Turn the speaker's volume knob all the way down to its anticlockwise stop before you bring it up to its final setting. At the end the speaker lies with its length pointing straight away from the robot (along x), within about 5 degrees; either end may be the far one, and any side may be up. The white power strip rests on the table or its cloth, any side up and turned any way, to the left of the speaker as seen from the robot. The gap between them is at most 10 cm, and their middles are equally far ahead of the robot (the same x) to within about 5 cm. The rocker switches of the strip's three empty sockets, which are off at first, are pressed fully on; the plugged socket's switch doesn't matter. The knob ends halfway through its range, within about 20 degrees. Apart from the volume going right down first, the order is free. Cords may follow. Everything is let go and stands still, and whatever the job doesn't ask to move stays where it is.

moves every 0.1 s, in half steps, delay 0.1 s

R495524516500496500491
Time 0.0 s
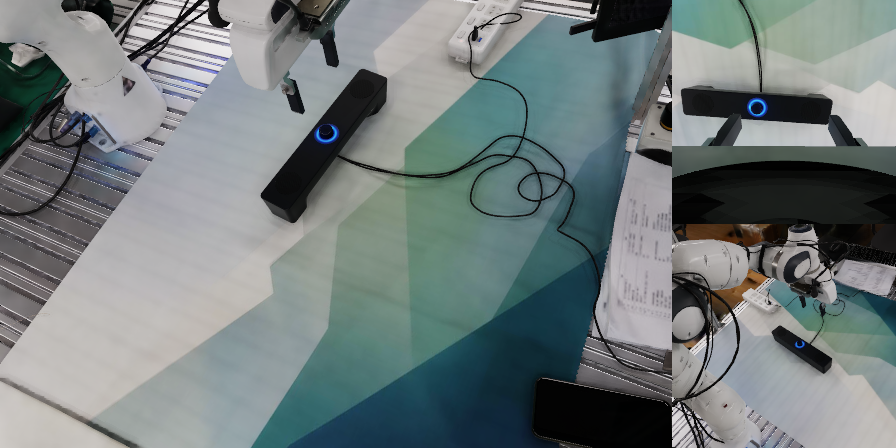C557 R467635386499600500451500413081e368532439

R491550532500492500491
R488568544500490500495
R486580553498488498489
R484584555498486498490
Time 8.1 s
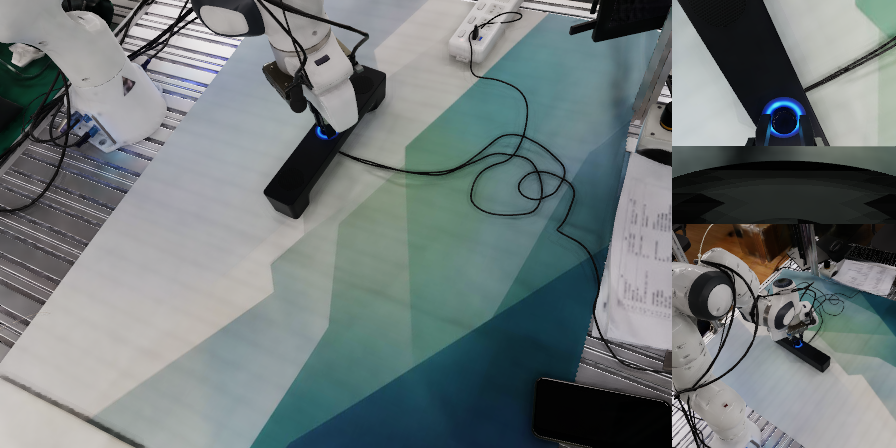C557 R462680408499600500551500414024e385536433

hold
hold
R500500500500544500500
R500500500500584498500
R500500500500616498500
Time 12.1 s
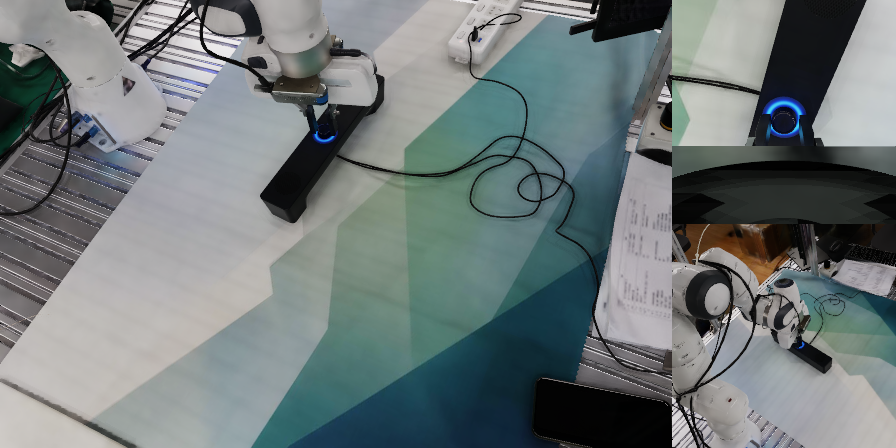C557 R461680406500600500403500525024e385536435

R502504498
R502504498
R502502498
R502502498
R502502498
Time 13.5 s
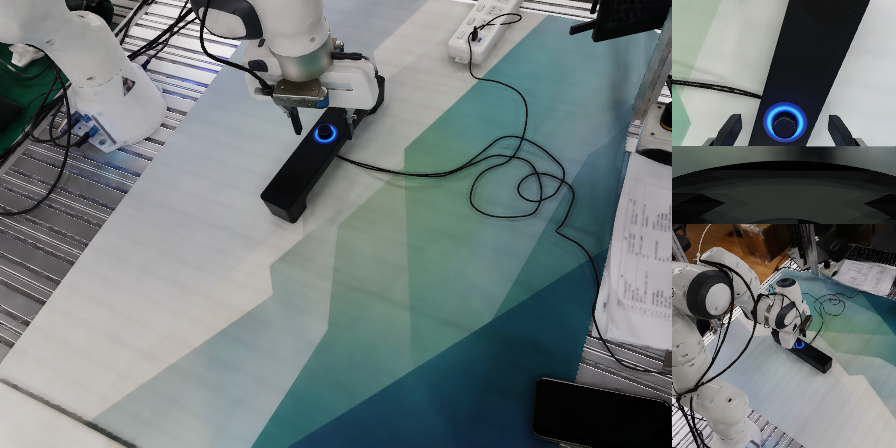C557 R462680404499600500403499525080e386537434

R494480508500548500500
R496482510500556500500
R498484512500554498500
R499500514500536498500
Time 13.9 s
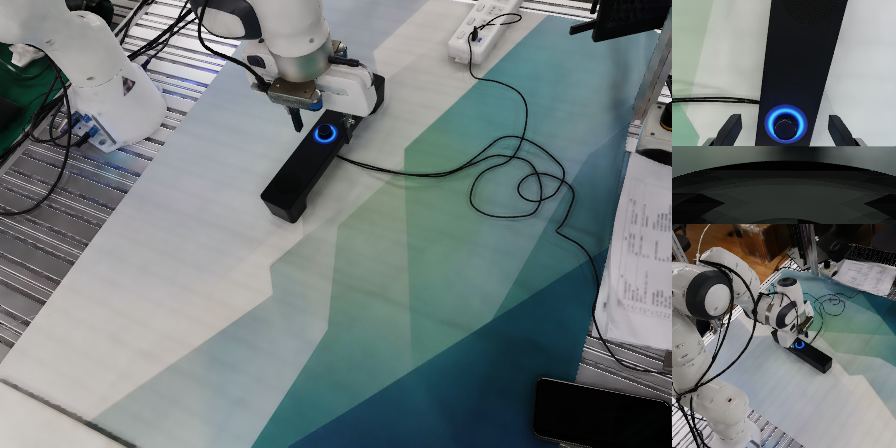C557 R461680404499600501411499545080e385536434

R499514516498522498500
R499514514498514498500
R499524514498510498500
R500528512498506498500
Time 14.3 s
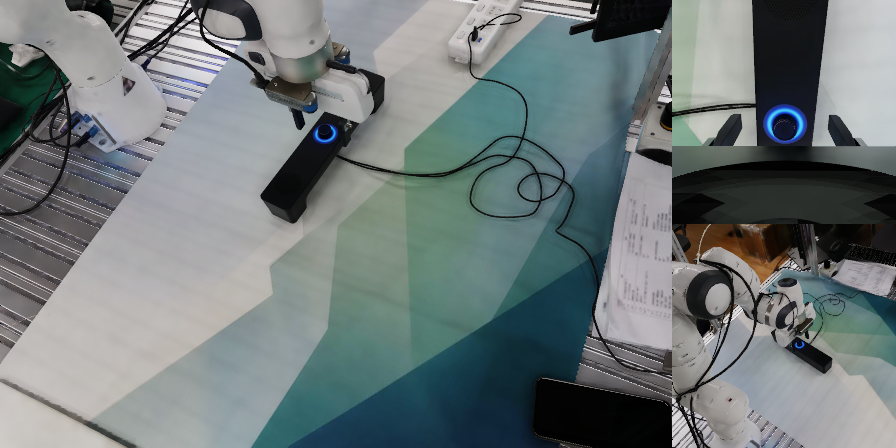C557 R461681404498600501414498551080e386537434

R502528510498506496500
R504528510498506496500
R504524510498504496500
R504522512498504496500
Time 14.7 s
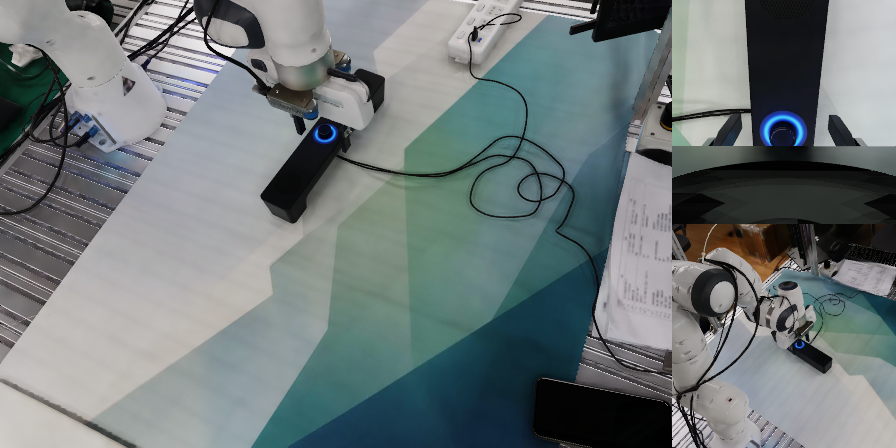C557 R460685404497600501414497552080e389538433

R506522512498504496500
R506520512498504494500
R508514512498504494500
R508508512498504496500
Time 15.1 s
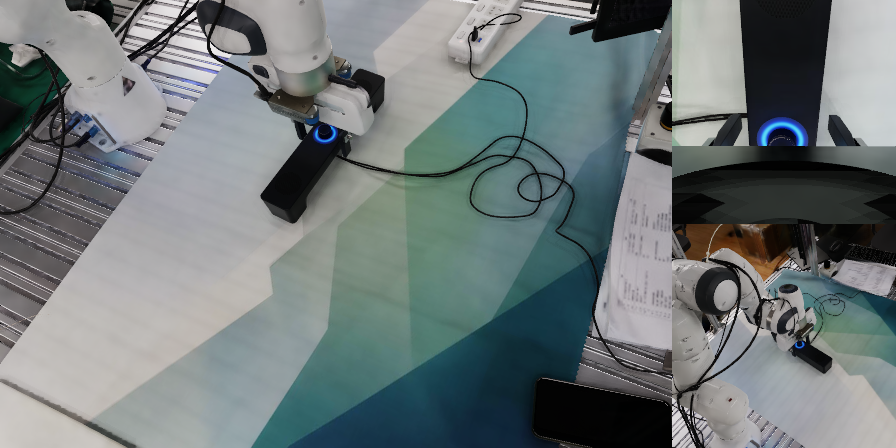C557 R460688404498600501415498552080e391539433

R506502512
R508500512500504496500
R508500512500504496500
R508500510498504496500
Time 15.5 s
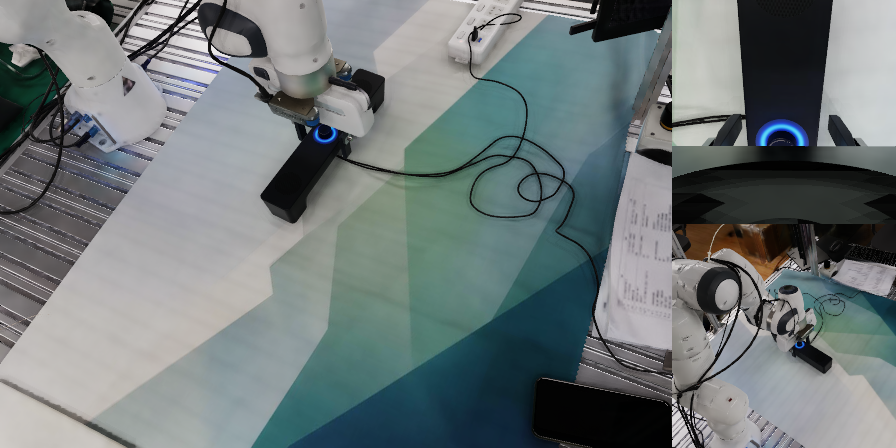C557 R460688404498600501415497552080e392539433

R508500510
R508500510
R508500510
R508500510
R506500510
R502500508
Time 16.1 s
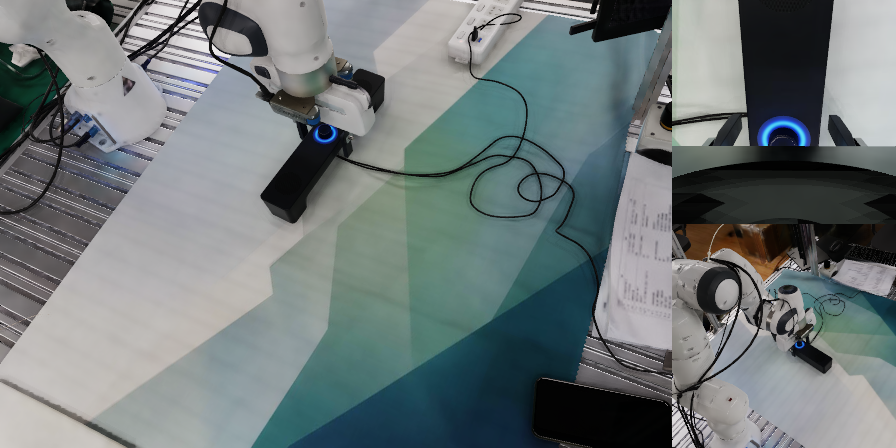C557 R461688405499600501415499553080e392539433

R498500504
R496500502
R494500502
R494500502
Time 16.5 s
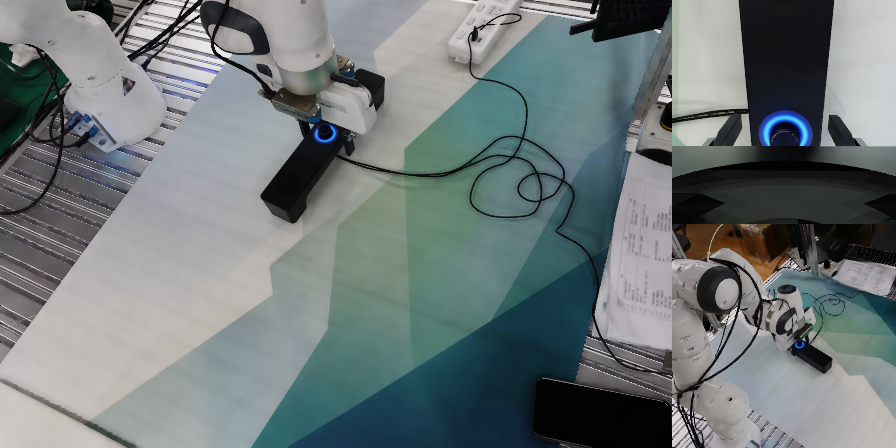C557 R462688405499600500416499554080e392539433

R494500502
R494500502
R494500502
R494500502
R496500500
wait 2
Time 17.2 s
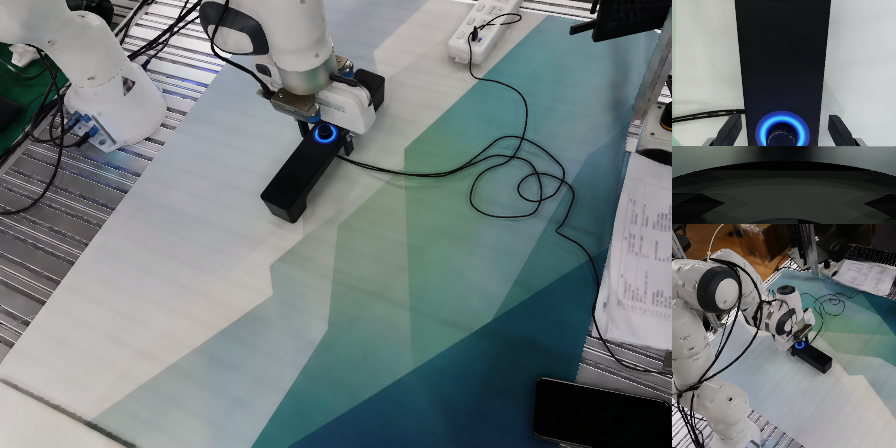C557 R461689406499600500416499553080e392539433

hold
R500496498
R500496498502500498460
R500496498502500498460
R498496498502500500460
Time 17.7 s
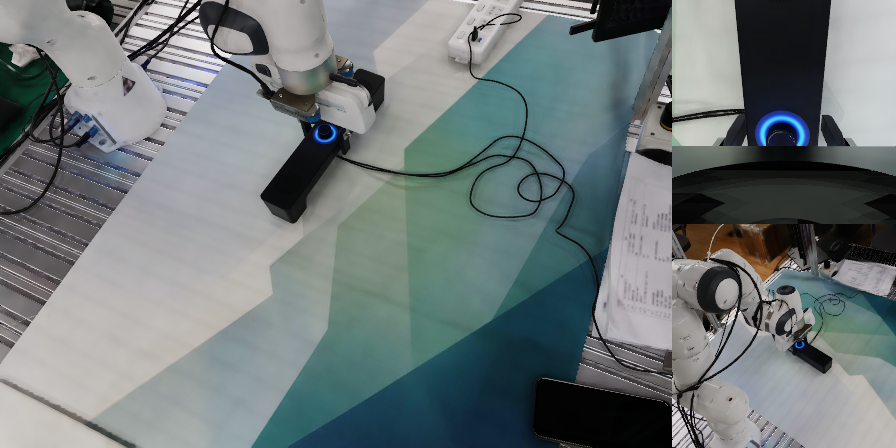C557 R461688406500600500416500553059e392539433

R496498500502500500460
R496498500502500500460
R496498500502500500460
R498480500
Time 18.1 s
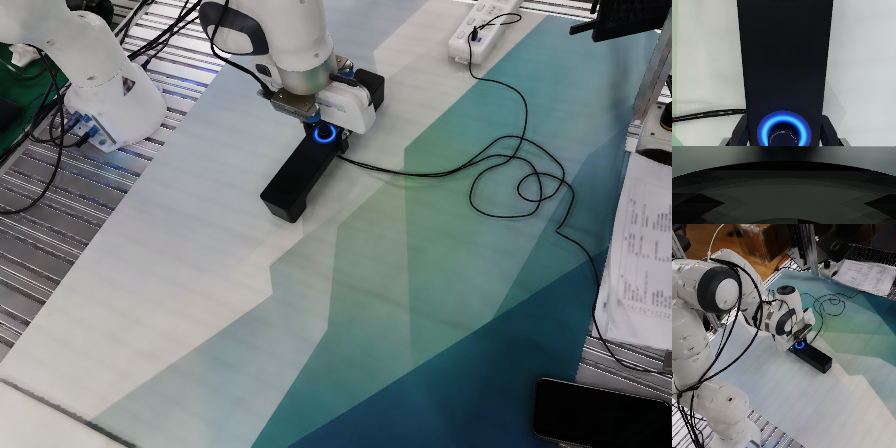C557 R461688406500600500416500554059e392539433

R496464500
R496448500502492500490
R498434500502484500490
R498438498500468500490
R496448498500454500490
R494462498500438500490
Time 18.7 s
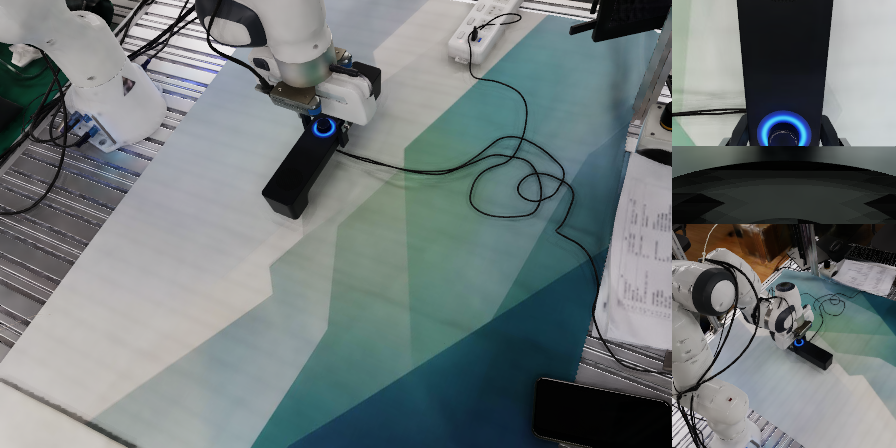C557 R462684406500600500410500544059e389538434

R492472498502424502490
R494476498502416502490
R496476496502412502490
R498476496500410500490
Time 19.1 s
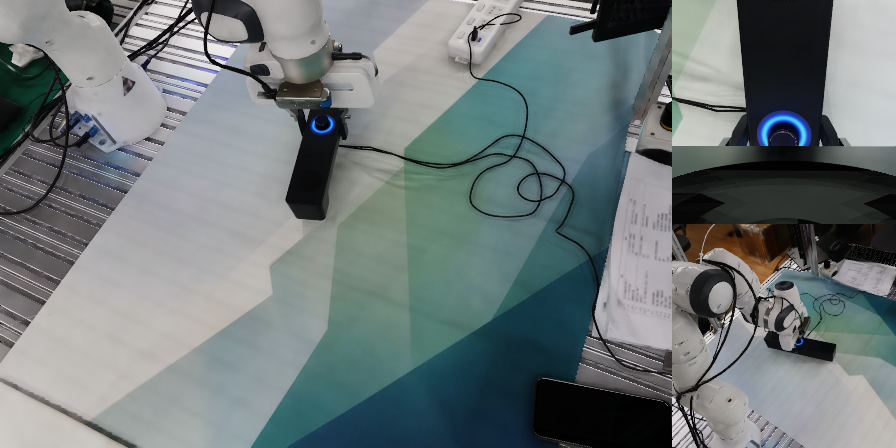C557 R461683406500600500400500508059e387537434

R498476496500408500490
R498476496500408500490
R498476496500408500490
R500476496500408500490
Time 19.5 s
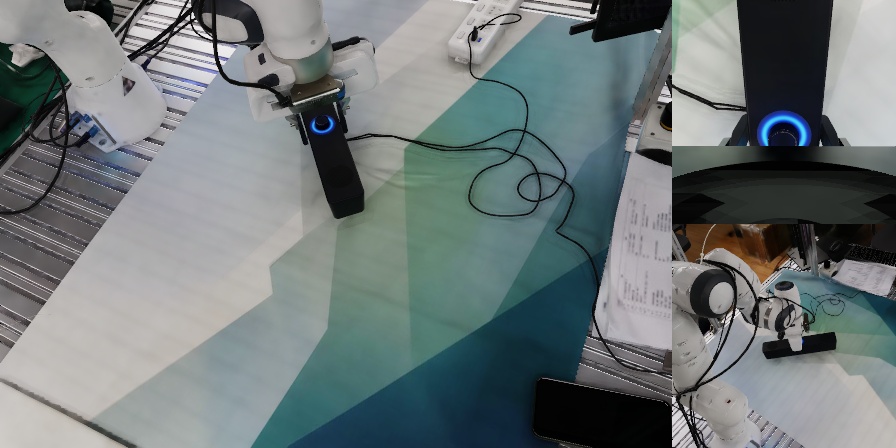C557 R461683406499600500407499464059e387537433

R500474496500408500490
R500474496500408500490
R500474496500408500490
R500474494500422500490
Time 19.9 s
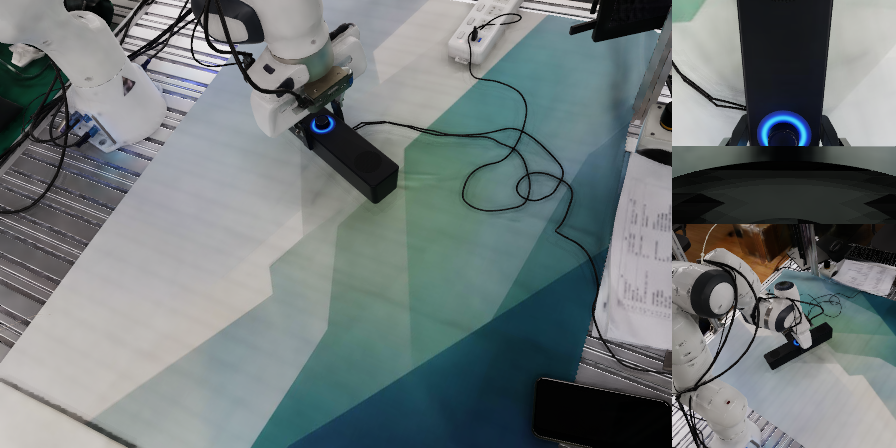C557 R461683406499600500431499427059e387537433

R500476494500434500490
R500480494500456500490
R500486494500474500490
R500496494500486500490
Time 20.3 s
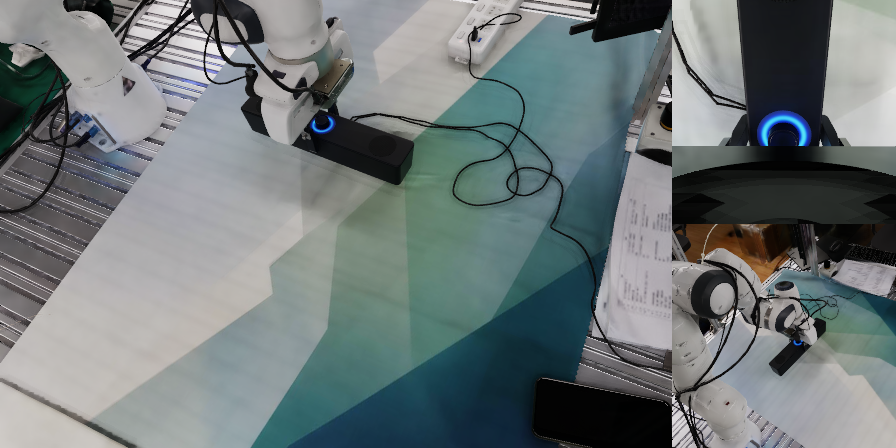C557 R461683406499600500451500413059e387537433

R500506494500490498490
R502506494500492498490
R506510494498494498490
R510510494498494498490
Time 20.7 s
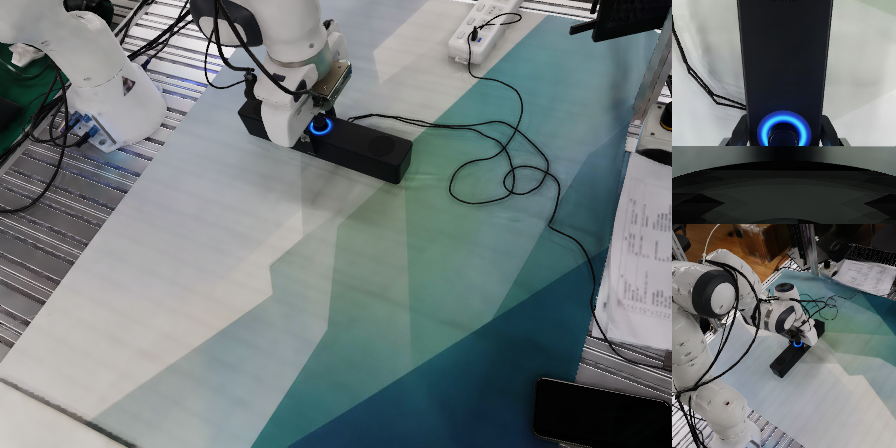C557 R460685407499600500453500412059e388538432

R512512492498494498490
R512508492
R512508492
R514508491
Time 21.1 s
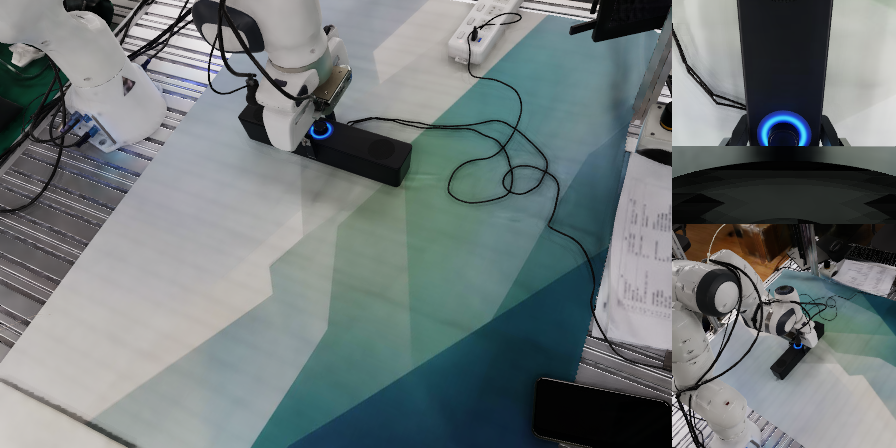C557 R459688407498600500454499411059e390539432

R514508489
R512508492
R512506492
R512504492
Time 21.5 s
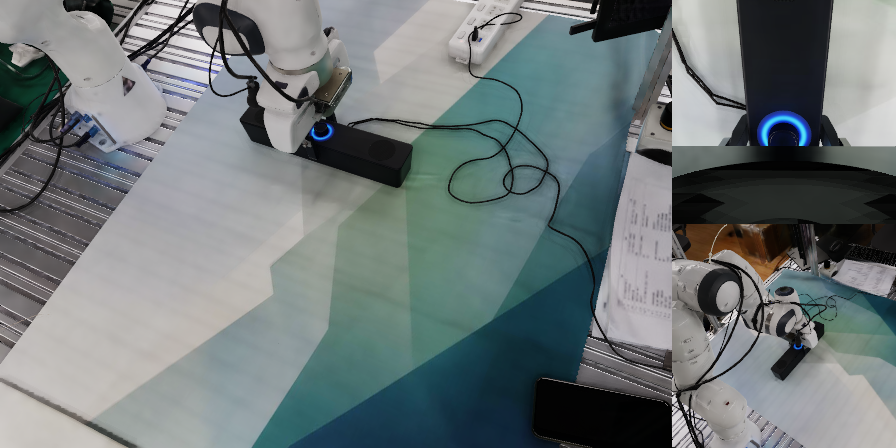C557 R460688407499600500454499411059e390539431

R512504492
R512504492
R512504492
R512504492
R512504492
R510504492
R510502494
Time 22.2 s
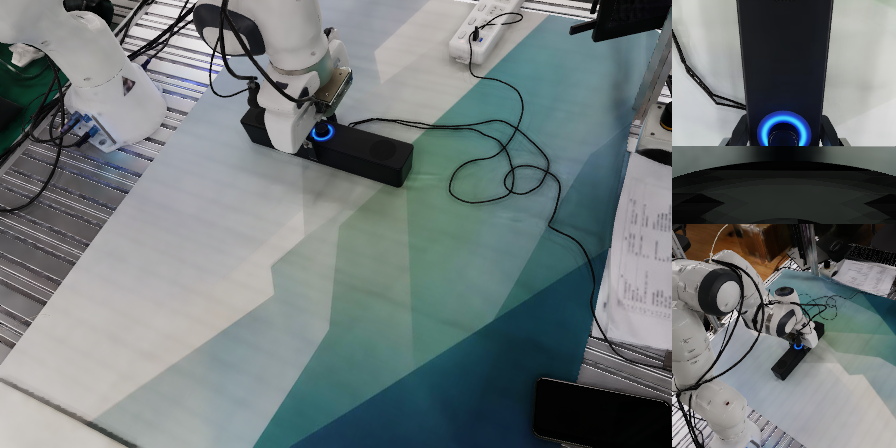C557 R460688406499600500454499411059e391539431

R508502494
R506502494
R506502494
R506502494500500500523
R506500494500500500523
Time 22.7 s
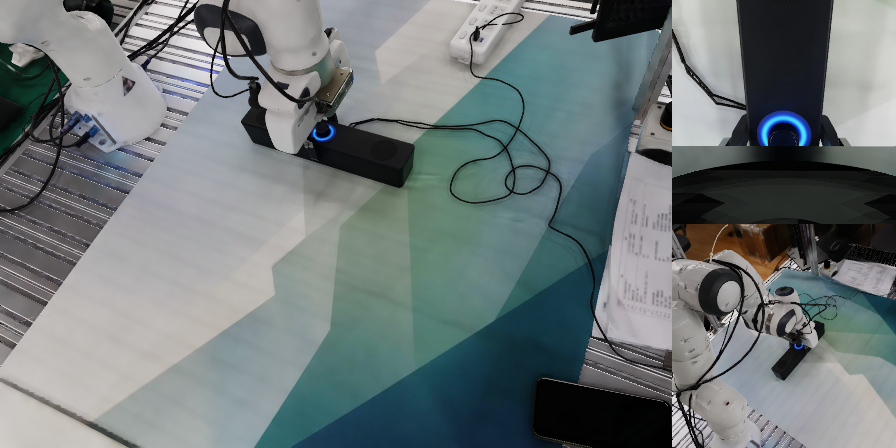C557 R460688406500600500454499411062e391539431

R506498494500500500520
R500494496
R496456498
R492418498
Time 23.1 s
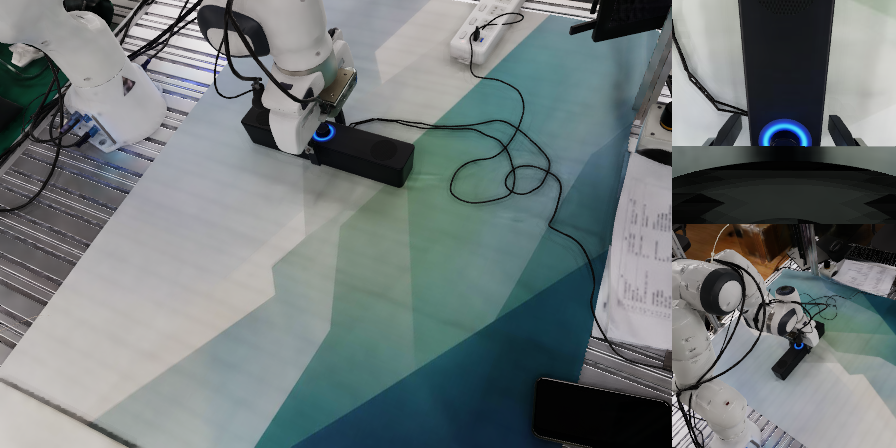C557 R462688406500600499454500411080e390539431

R496382506502496502500
R499356514502492502500
R515378535502478502500
R532410557504466502500
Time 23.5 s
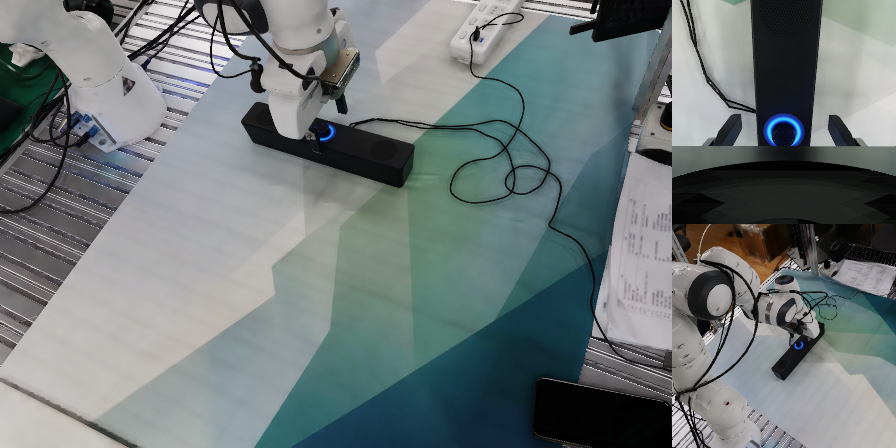C557 R466673405501600498458498409080e384536435

R528450561504468504500
R539478569506464506500
R547492570506462506500
R540496559506466506500
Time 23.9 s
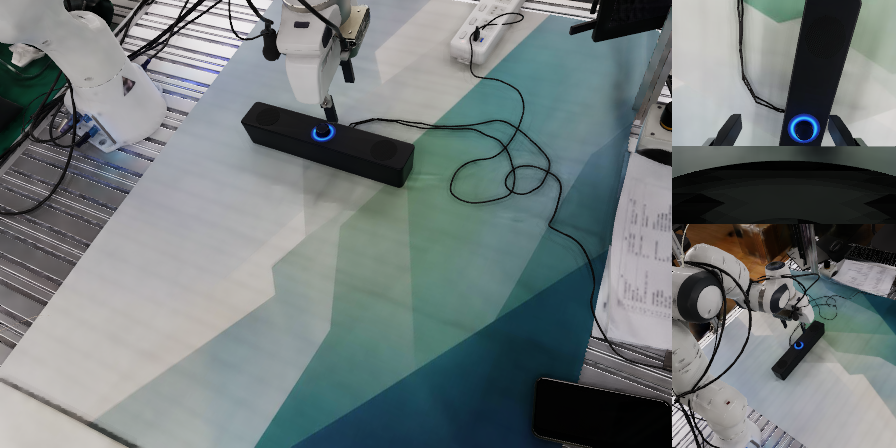C557 R473667412502600497475498403080e381535437

R548500560506464506500
R554500562504460506500
R546500552504466506500
R552500558504464506500
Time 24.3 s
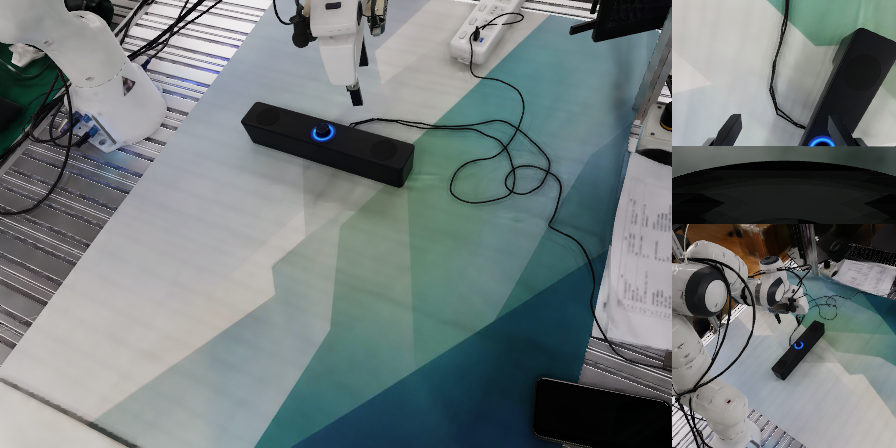C557 R481667420503600498493498400080e386536438

R556500560502460508500
R546498550502464508500
R552498554502462508500
R556498556502458506500
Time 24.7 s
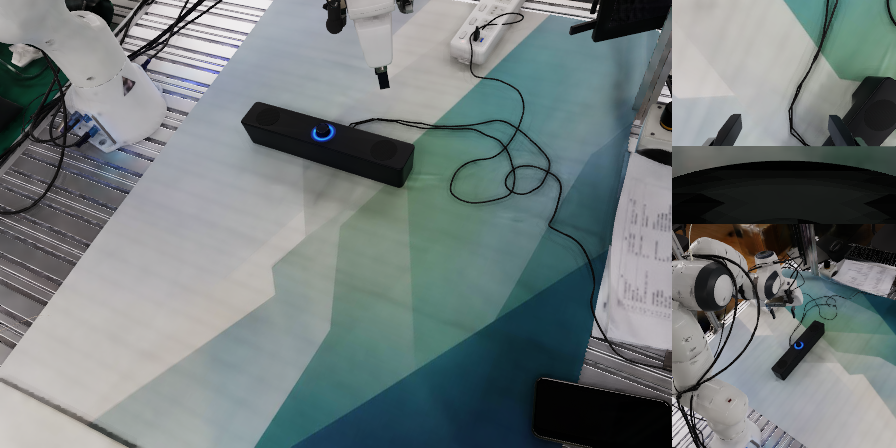C557 R490667428502600499510499401080e392539437

R548498548500464506500
R552500554500462506500
R556500558500460508500
R548498550500464508500
